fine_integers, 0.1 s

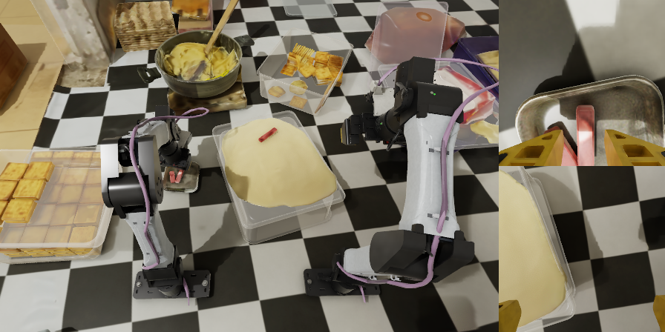R 276 -270 307, 46 0 -89, 1 -100 1, 94. L 370 250 45, 20 -5 -98, -22 -98 0, 28. Camera -171 39 842, 56 -2 -83, -2 -100 2
27569,-27040,30663,30489,224,7376,9433,36982,24973,4515,30829,-3399,3217,2811

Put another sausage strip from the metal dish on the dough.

27568,-27036,30678,30486,226,7383,9440,36483,24835,3425,30829,-3392,2956,2838
